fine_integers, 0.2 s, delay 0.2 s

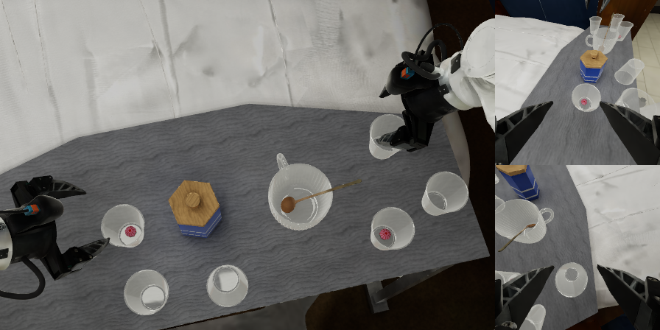R 404 -368 111, 18 40 -90, 94 -34 3, 81. L 341 125 110, 23 -63 -74, -95 -30 -4, 81. Camera 73 -65 981, 33 -7 -94, -21 -98 0
40359,-36841,11078,-23274,-16522,-5661,8140,34075,12522,10984,20971,-15624,8394,8140

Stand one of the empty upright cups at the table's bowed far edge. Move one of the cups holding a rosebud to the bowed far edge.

38118,-40420,11874,-24346,-13976,-6520,8140,32127,11363,11011,20776,-15972,7489,8140
